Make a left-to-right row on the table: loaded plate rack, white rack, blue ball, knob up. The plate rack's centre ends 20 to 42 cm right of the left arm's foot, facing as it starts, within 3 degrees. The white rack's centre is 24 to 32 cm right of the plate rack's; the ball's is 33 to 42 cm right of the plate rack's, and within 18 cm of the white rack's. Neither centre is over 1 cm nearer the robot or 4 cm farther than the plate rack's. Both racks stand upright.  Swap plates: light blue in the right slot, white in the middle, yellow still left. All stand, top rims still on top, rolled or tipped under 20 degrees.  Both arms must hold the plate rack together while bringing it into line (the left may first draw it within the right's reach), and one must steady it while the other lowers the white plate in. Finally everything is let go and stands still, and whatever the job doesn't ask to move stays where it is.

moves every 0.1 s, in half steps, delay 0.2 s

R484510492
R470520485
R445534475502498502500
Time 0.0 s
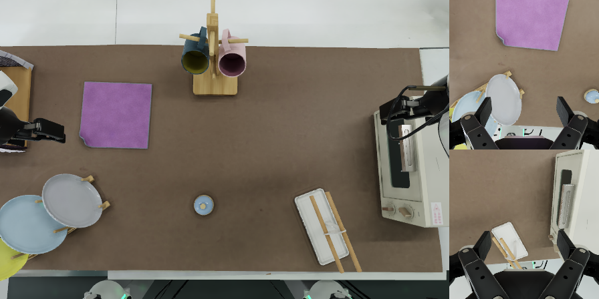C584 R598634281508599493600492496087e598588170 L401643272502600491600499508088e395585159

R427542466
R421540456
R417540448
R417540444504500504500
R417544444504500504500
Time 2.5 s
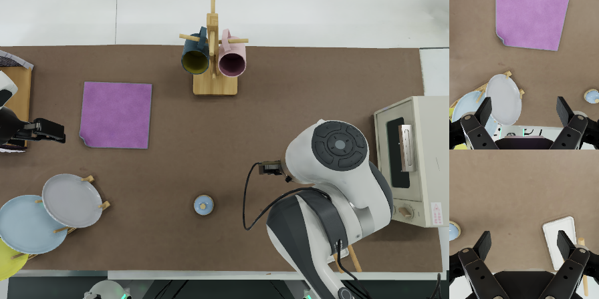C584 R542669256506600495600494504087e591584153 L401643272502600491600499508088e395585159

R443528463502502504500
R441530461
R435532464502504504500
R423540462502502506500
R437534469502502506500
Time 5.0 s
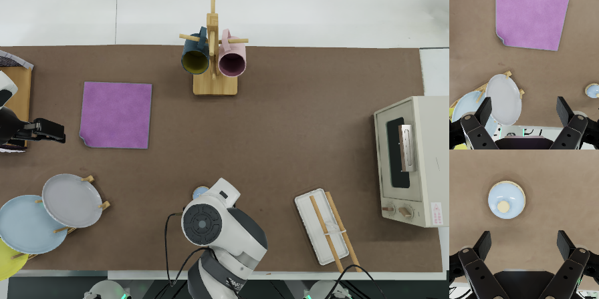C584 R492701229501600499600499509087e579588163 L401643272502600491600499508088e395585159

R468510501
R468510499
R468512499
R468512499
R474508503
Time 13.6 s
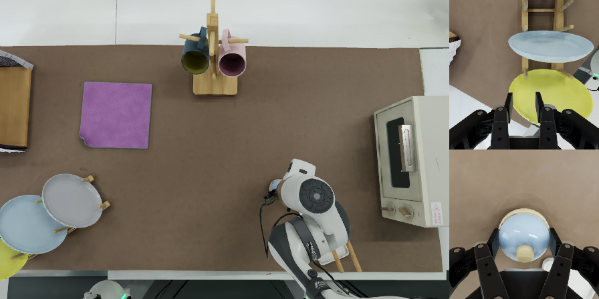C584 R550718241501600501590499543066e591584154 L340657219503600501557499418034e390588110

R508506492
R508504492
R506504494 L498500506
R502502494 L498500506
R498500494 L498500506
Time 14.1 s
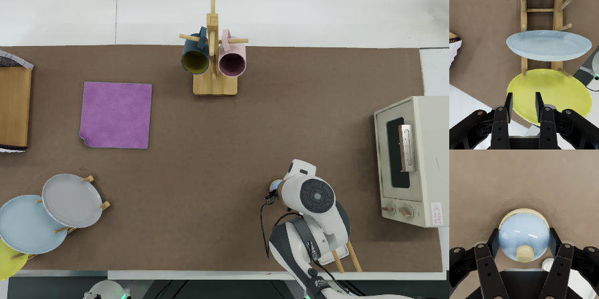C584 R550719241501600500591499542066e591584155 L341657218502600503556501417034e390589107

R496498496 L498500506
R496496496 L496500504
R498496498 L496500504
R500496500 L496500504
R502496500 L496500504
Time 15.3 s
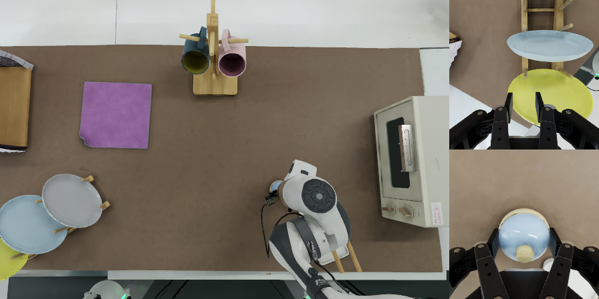C584 R550720240500600500591500542066e591584154 L340657218502600502556501417034e390588108

hold
L504500498
L504500498
L504500498
L504500498
L504500498
L504500498
hold
R500500500500498498521
R500500500500498498521
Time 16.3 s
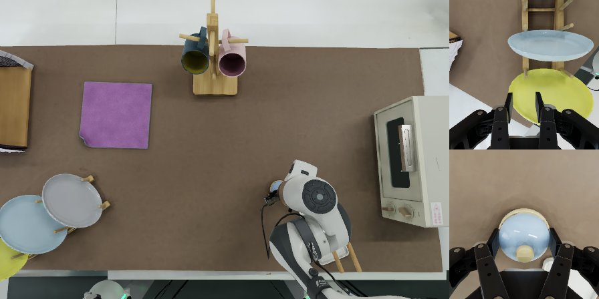C584 R550719240500600500591500542066e591584154 L340657219502600502556500417034e390588108

R500500500500498498521
R500500500500500498515
hold
hold
hold
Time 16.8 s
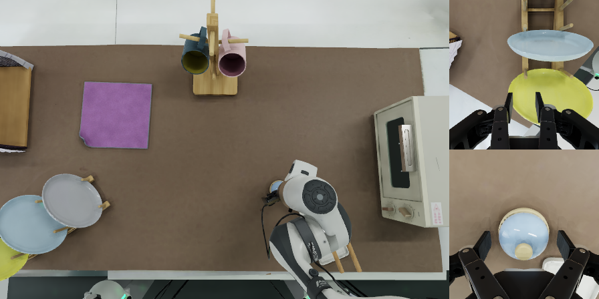C584 R550719240500600500591500542087e591584154 L340657218502600502556500417034e390588108

hold
hold
hold
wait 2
R498482500
R498462500
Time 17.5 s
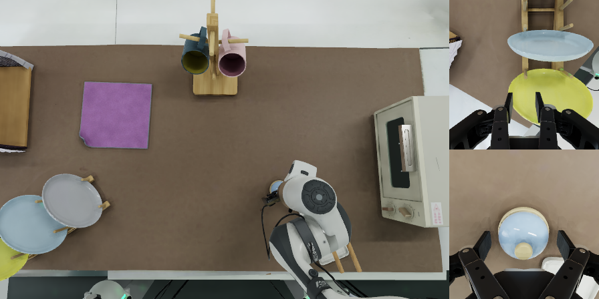C584 R551719240501600500590499543087e591584153 L340657218502600502556500417034e390588108

R500432500
R500410500
R500406498
R504402492 L502512498
R506404488498502506500 L502524498
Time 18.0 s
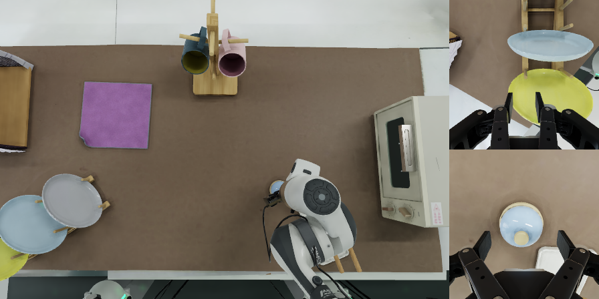C584 R551711240503600500590497543087e591583148 L340657218502600502556500417034e390588108

R510404486498502508500 L502536498
R518406482498500510460 L502560500
R525410477498500510460 L498578502
R531414473498500510460 L496590500
R543428465498500510472 L492592498
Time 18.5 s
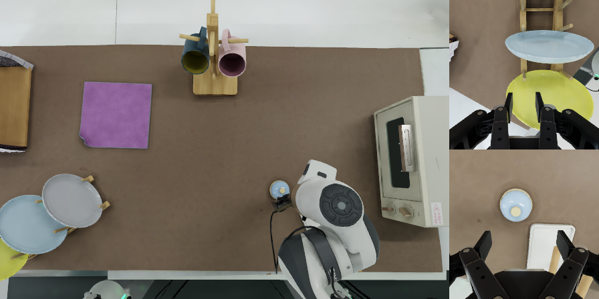C584 R555693238505600501591495540078e593583135 L341660218503600501556500417034e390588108

R551438459498500510488 L488590498
R557448455498500512495 L486584498
R565466450500500512500 L482580498
R571478446500502512500 L480580496
R573488444500502510500 L480578496
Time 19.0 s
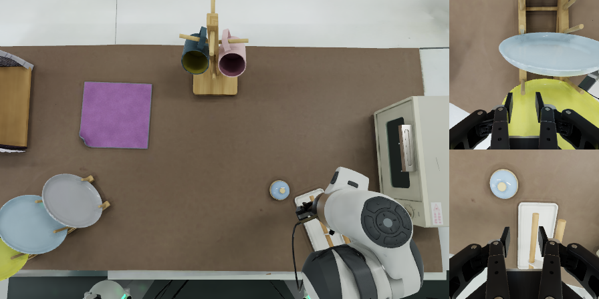C584 R566680233505600499592495538041e596584122 L343673219505600503556500417034e389588108

R551494457502500510500 L480560496
R545496461502498510500 L480550496
R539498467502498508500 L478540497
R539498469502498508500 L478536497
R537498473502498508500 L478534497
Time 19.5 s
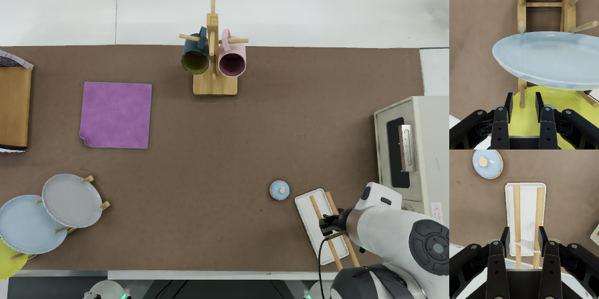C584 R577677225504600499594497535041e598588110 L343682219505600502557499418034e389588110

R535498477502496506500 L478534495
R528498481502496506500 L478530495
R522504485502494504500 L478526495
R518512490502494504500 L478524497
R516516492502494504500 L478520497
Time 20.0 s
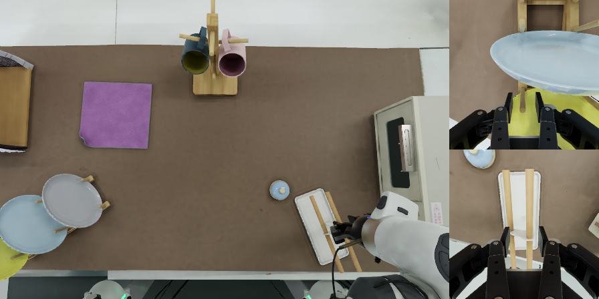C584 R583676221502600499594498533041e598590105 L343685219505600503557499418034e389587111

R514520494502496504500 L482518496
R514520496502496504500 L488512496
R512516500504494504500 L494506498
R508510504504494506500
R506506506506494506500
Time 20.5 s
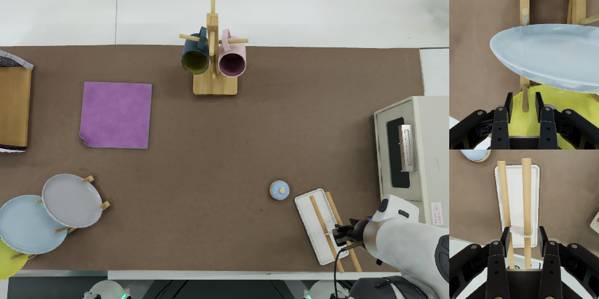C584 R585679218503600498595498533041e598591103 L341688218503600502557500418034e388587112

R506502506506494506500
R504502506506494506500
R504502506506494504500
R502504504504496504500
hold
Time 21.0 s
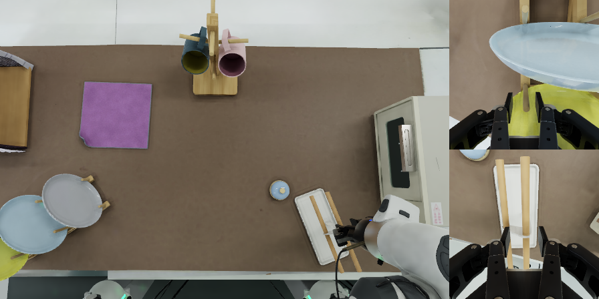C584 R586679218502600498594499534041e599591103 L340688218502600502556500417034e388587113

hold
hold
R496498502
R496498502
R496498502
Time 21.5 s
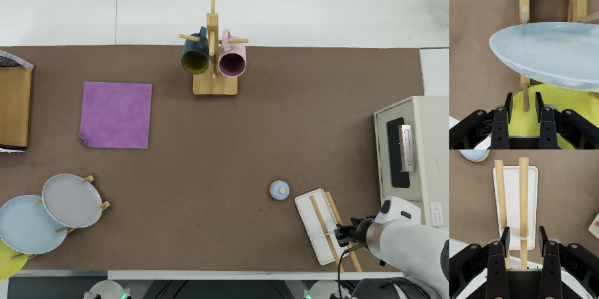C584 R587680219501600500594499535041e599591102 L340688218502600502556500417034e388587113

R496498502
R496498502
R496498502
R496498502
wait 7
R500516498
R500528498
R500548498
R500564500
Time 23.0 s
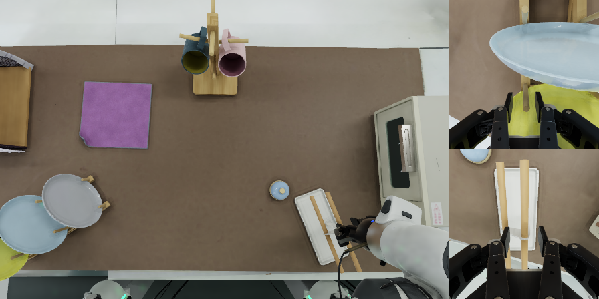C584 R586679219500600500594500535041e599591102 L340688218502600502556500417034e388587113

R500566500
R498562500
R498544500
R496528502
R496516502
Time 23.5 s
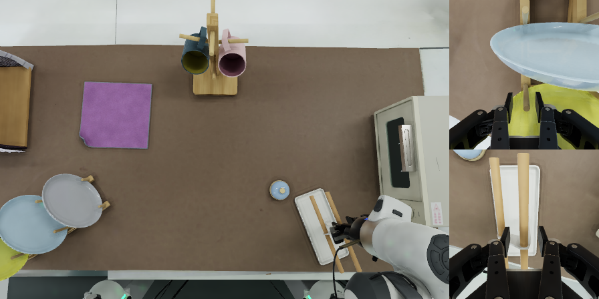C584 R587687219500600500594500534041e599590104 L340688218502600502556501417034e388587112

R496512502
R496512502502498500460 L500500498498498498466
R496512502502498500460 L502500498498498498466
R496510500500498500460 L500500500500498498468
R496508498500498500476 L500500500500498500483
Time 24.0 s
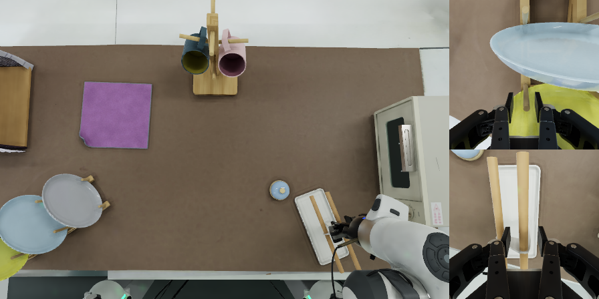C584 R587689219500600500594500534032e599590105 L340688218502600502556501417025e388587112

R496506500500498500487 L500500502500498500491
R496506500500498500487 L500500502500498500491
R496506500500500500487 L500500502500498500491
R498506500
R498506500
R498506500
R498506500
R498486500 L504492502500500494491
R496466500 L510486502500500488491
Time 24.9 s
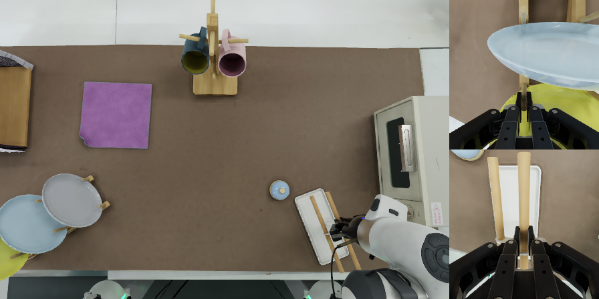C584 R587690219500600500594500535013e599590105 L341688218502600502556500417009e388587112

R490436502 L522482501502500486491
R484408506 L528478501502502486491
R480390506 L532476501502504486491
R464388511500506500490 L542476501502506490491
R448396515500508498490 L554476501504506492491
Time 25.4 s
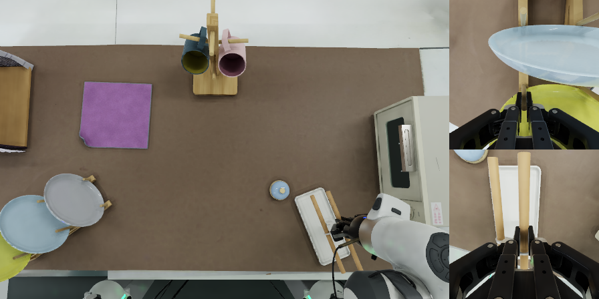C584 R586685220500600500593500536013e598590105 L343687217507600501558497419009e389587112

R438402519500512498490 L564478500504506494491
R452428513498512498490 L554482501504506496491
R444446519496514498490 L552486499504504496491
R437460528494516498490 L548490497506504496491
R423464536494516498490 L550492495504504496491
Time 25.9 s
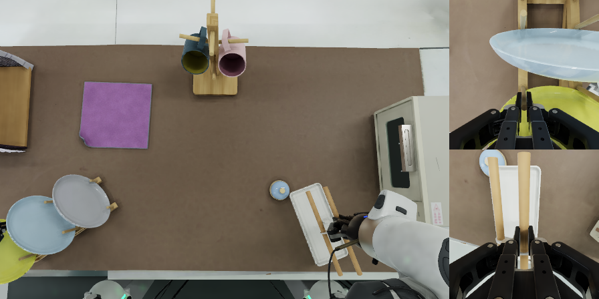C584 R577671224500600502594500534013e597589106 L349686217509600500558495418010e389587110

R439468527494514498490 L544492495504504496491
R437472532496514498490 L536492497504504496491
R433472534496516500490 L526492497504504496491
R421472540498518500490 L522492499504504496491
R437472534498516500490 L520492500504504496491
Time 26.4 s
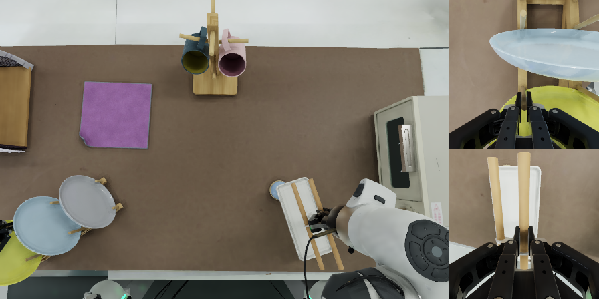C584 R565669229500600501596500530013e596586114 L353686217509600500558495418010e390588108

R433472538498516500490 L520496500504504498491
R431474542500516500490 L518500498504504502491
R419472546500518500490 L514506498504502506491
R437474538500516498490 L508506498502502506491
R433478540500516498490 L502508500502502510491
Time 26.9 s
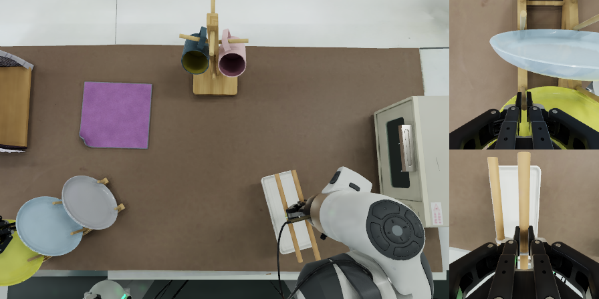C584 R552668234500600500597500524013e593584123 L355685217509600501557495418010e389589107

R431480544500516498490 L496512502502502512491
R423482550502518498490 L492514502502502514491
R443482541502514496490 L490514500500500514491
R451502541502514496490 L488512498500500512491
R457520541502514494490 L486508498500502510491
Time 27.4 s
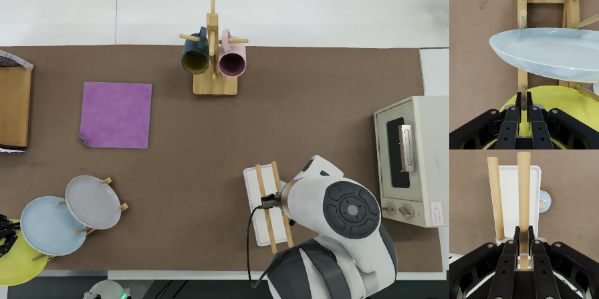C584 R537668240498600499598502518013e591583134 L357686217508600502557497418010e390589106

R457534543504514492490 L484508498502502510491
R471546535504512492490 L484506498502502510491
R485546528504508492490 L484506498502502510491
R501540522504508494490 L486504498500502508491
R510530518504506492490 L488502498
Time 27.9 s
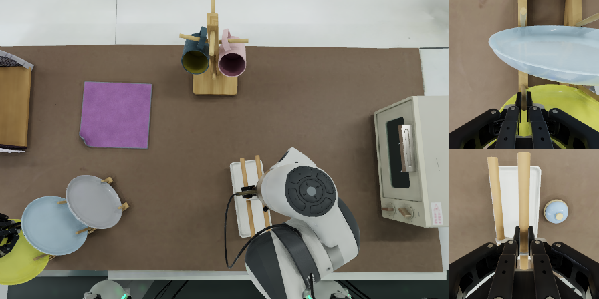C584 R528677244497600498599503513013e589583145 L357687217506600502557498418009e390589106

R516522512506506492490 L490498498
R516508510506506492490 L492498500
R514502510508506492490 L494498500
R514498510508506492490 L496498500
R512500510508506492490
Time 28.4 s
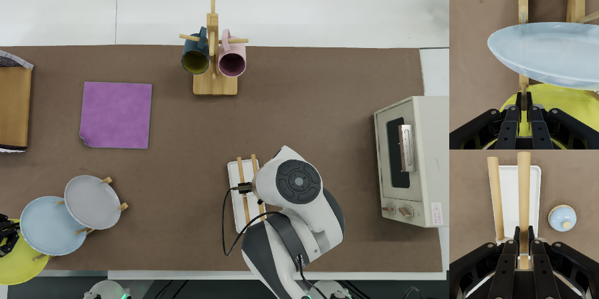C584 R527686245497600496599504513013e589584150 L356688217503600502556500417009e391589105

R514502510506506492490
R514504512506506492490
R512502512506506492490
R512498514508506492490
R512498514506506492490
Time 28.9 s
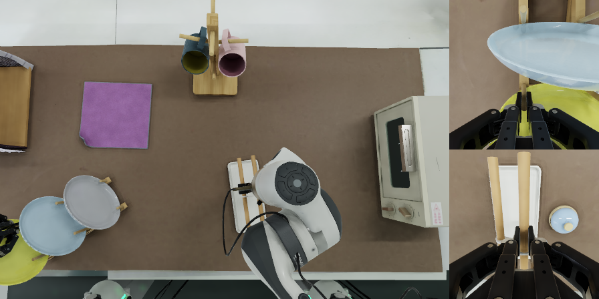C584 R527689245497600497599504513013e588584151 L355688217502600502556500417009e391589105

R514496514506506492490
R514496514506506492490
R514496514506506492490
R514496514506506492490
R512496512506504494490
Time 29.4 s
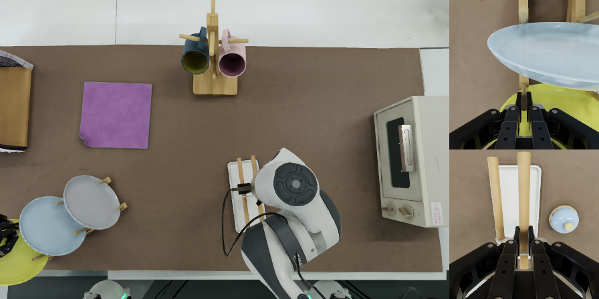C584 R527689245497600497599503512013e588584151 L355688217502600502556500417009e391589105

R508494508
R504492504
R502492502
R502492502
R502492502
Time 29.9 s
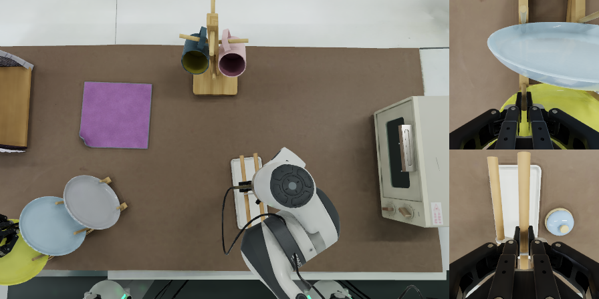C584 R528689246500600500599500511013e588584151 L355688217502600502556500417009e391589105

R502492500
R500492500
R500492498
R500494498
R502496498
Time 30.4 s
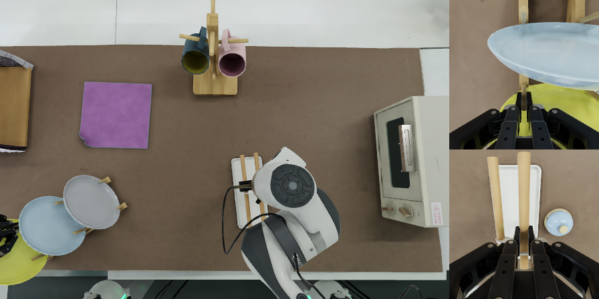C584 R528689247500600500599500510013e588584151 L355688217502600502556500417009e391589105

R502496496
R504498496
R502498496
R502498496
R502500496
R502500496
R502502496
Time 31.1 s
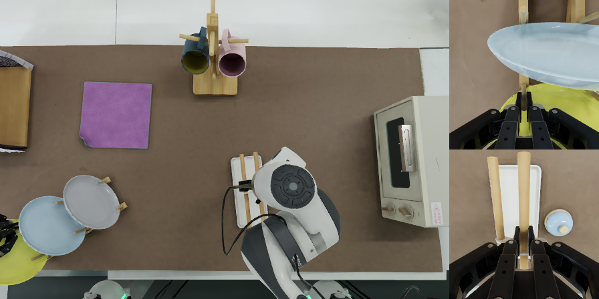C584 R528688247500600501599500510013e588584151 L355687217502600502556500417009e391589105

R502502496
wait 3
R500504498
R500510498
R500508500500500500529
R500506500500500500529
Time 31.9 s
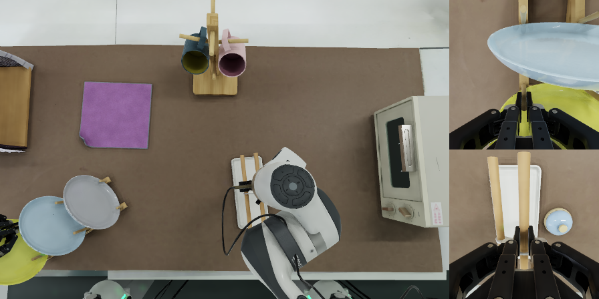C584 R528688247500600500599500510013e588584151 L355687217502600502556500417009e391589105

R498504502500500500529
R498504502500500500519
R498504502500500500506
R498504502
R498504502
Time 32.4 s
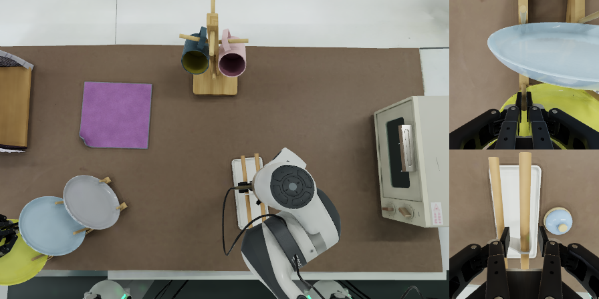C584 R529689246501600500599499510042e589584150 L355687217502600502556500417009e391589105

R498504502
R498504502
R498504502
R498504502
R498504502
R498484502
R496464502
R484426500500504502500
R472390497498508502500
R446398489494516502494
R422422484492522504494
R406454480490526506494
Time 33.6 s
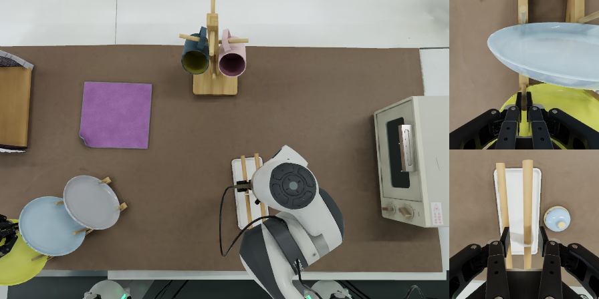C584 R527681247501600500600499508042e588584150 L355687217503600502556500417009e391589105

R398490480488526508500
R394516485486526508500
R392532489484528508500
R418528498486520508500
R416528502486520508500
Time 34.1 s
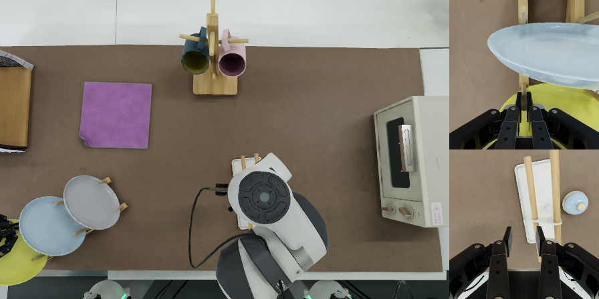C584 R512674243500600499600500492036e587584152 L355687217503600502556500417009e391589105

R414528504488522508500
R402530500490524508500
R418524502492518506500
R416526502492518506500
R414528504492520506500
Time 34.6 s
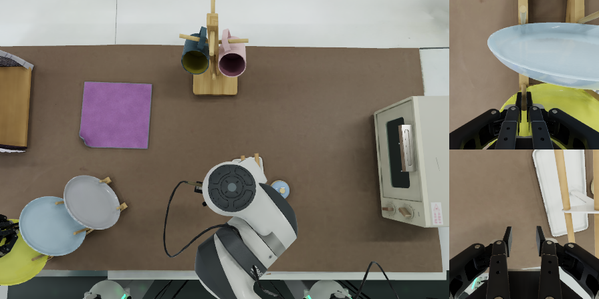C584 R499680240496600493598502478036e584587161 L355687217503600502556500417009e391589105

R404530504492524506500
R422524506494518504500
R418526504492518504500
R412528504492520506500
R402532504492524506500
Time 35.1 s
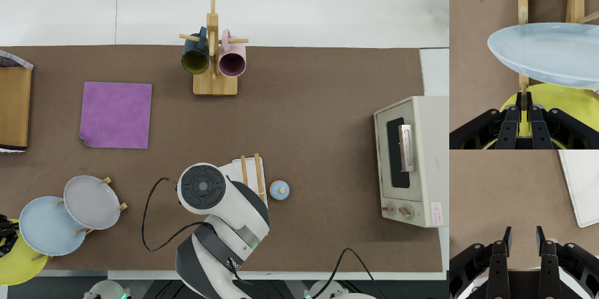C584 R486685238493599490594503466036e579590169 L355687217503600502556500417009e391589105

R422526506494518506500
R418528506492520504500
R414528506492522506500
R404532506492526506500
R422526510494518504500
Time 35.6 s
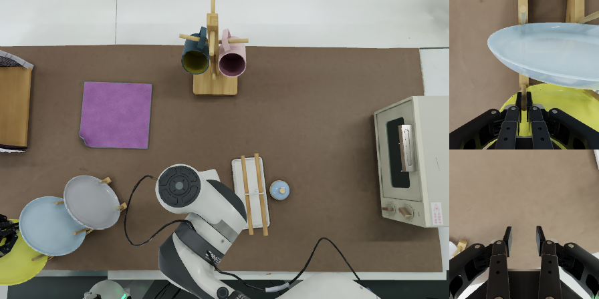C584 R472690236490599487589503454036e574595176 L355688217503600502556500417009e391589105

R420530510494520504500
R416530510494522504500
R406532508492526506500
R424526510494518504500
R420528510494520504500
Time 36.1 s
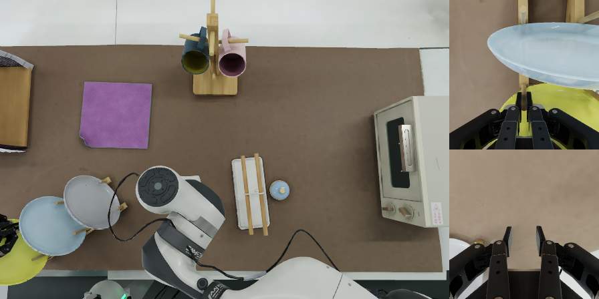C584 R459695233486598485581503442036e568601181 L355688217503600501556500417009e391589106

R416530512494522504500
R404534510494526506500
R422528512494520506500
R420530512494520506500
R416532512494522504500
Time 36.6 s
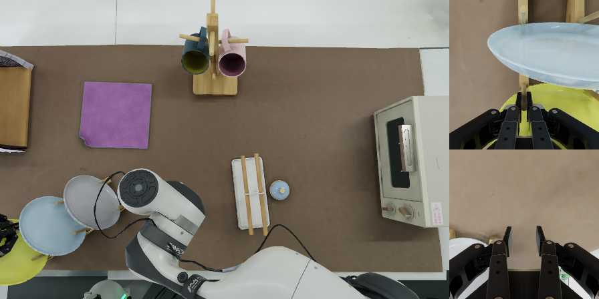C584 R445700231482597483573502431036e560608185 L355688217503600501556500417009e391589106

R406532512494526506500
R422526512496520504500
R430536514496516504500
R442540517496514504500
R446540519496514504500
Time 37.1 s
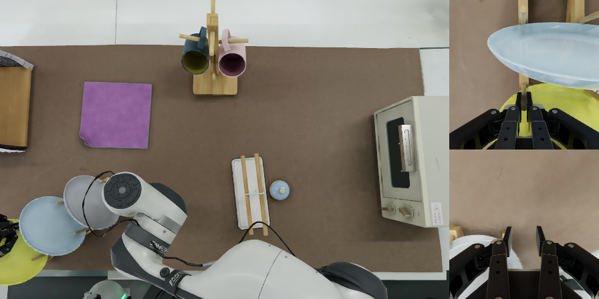C584 R433706229478596482564500423036e552617186 L355688217503600501556500417009e391589106

R452538519498514504500
R456532517498512504500
R466522517500508504500
R476518519500506504500
R482516520
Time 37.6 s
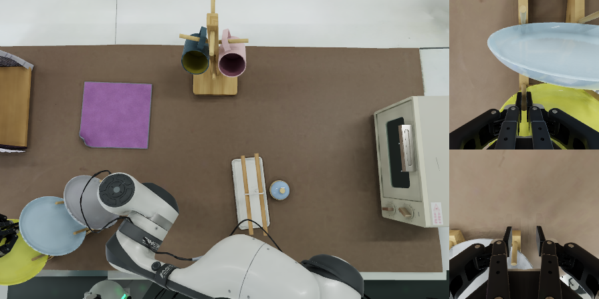C584 R426712228476595481558499419036e547624187 L355688217503600501556500417009e391589106

R488518520
R488520518
R488522516
R488522516
R488518516
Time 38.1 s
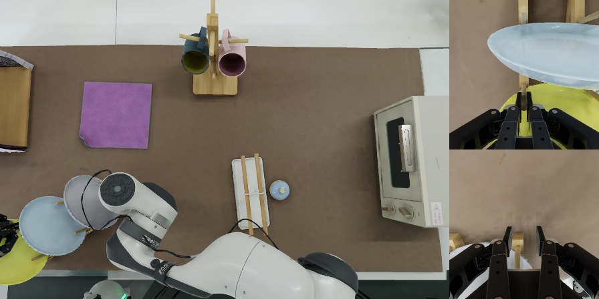C584 R424715229476595481557499418036e546626188 L355688217503600501556500417009e391589106

R488512516
R490506516
R490502518
R490502518
R490502518
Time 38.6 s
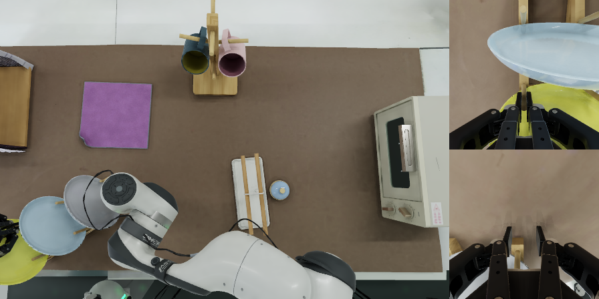C584 R424718229476595481557498418036e545627188 L355688217503600501556500417009e391589106

R490502514
R492504510
R494504504
hold
hold
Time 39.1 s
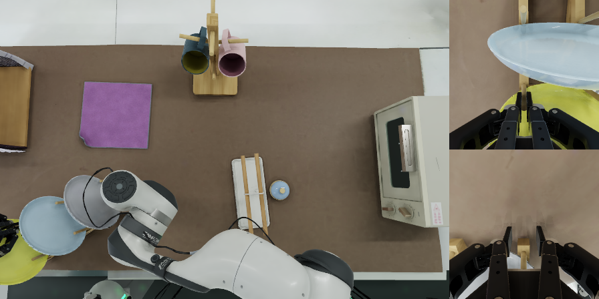C584 R423718231475595482556500417036e545628189 L355688217503600502556500417009e391589106

hold
R502496500
R504498500
R504498500
R504498500
R504498500
R504498500
R504498498
R504498498
R504498498
R504498498
R504498498
R504498498
R504498498
R496498492
R490498488
R484498482
R477498479
